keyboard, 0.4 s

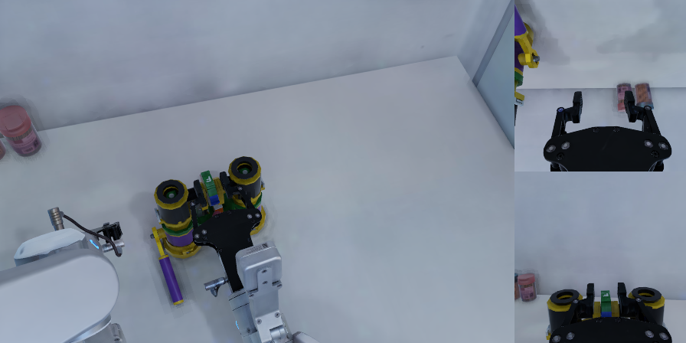R -57 590 352, -35 -25 90, 93 0 36, 28. L -226 633 303, -24 80 56, -93 -3 -36, 49. Camera 744, 0 84 54, 100 0 0

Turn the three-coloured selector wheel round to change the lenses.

R> a3 f5 w6 x4
